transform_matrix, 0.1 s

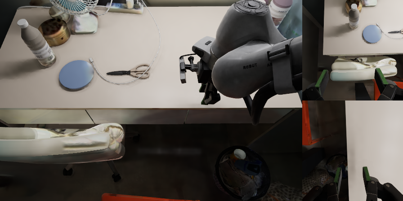R 442 -168 806, -7 9 -99, 100 2 -7, 46. L 353 452 1144, 50 2 -86, 1 -100 -1, 90. Camera 92 2 1445, 46 2 -89, 1 -100 -1
right matrix: -0.017 0.997 -0.072 0.442 0.996 0.024 0.086 -0.168 0.087 -0.070 -0.994 0.806; gripper: 0.046
left matrix: 0.864 0.007 0.503 0.353 -0.001 -1.000 0.015 0.452 0.503 -0.013 -0.864 1.144; gripper: 0.090

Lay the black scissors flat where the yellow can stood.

right matrix: -0.009 0.998 -0.060 0.466 0.996 0.014 0.084 -0.129 0.085 -0.060 -0.995 0.800
